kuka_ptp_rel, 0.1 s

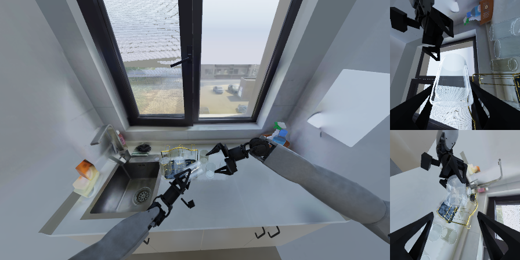R joints -42 -53 49 116 -4 15 55, 482 -25 252, 1 85 -53, 49 46 74, 89. L joints -1 53 -39 -121 -64 10 -25, 461 82 202, 69 -65 32, 38 -5 -92, 68. Torso joints -310. Base. Camera 152 60 674, 82 0 -58, 0 -100 0

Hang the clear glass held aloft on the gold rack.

R: PTP_REL {A1 0.00, A2 -0.81, A3 -0.07, A4 -0.65, A5 -2.39, A6 -0.51, A7 1.20}
R: GRIP(90.0)
L: PTP_REL {A1 1.60, A2 0.60, A3 0.02, A4 -0.68, A5 1.90, A6 -2.20, A7 4.35}
L: GRIP(56.6)
